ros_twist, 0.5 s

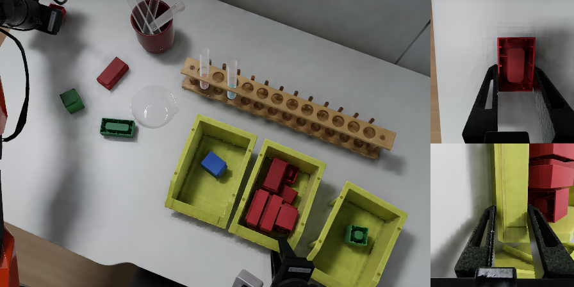R 285 -44 43, 66 46 -59, 66 3 75, 27. L 516 564 20, 42 5 -91, 11 -99 0, 31. Camera 178 29 937, 25 12 -96, 42 -91 0

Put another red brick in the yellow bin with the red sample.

right_twist: {linear: {x: 0.000, y: 0.000, z: 0.000}, angular: {x: 0.00, y: 0.00, z: 0.00}}
right_gripper: {position: 0.014}
left_twist: {linear: {x: -0.008, y: -0.001, z: 0.090}, angular: {x: 0.03, y: -0.06, z: -0.01}}
left_gripper: {position: 0.020}
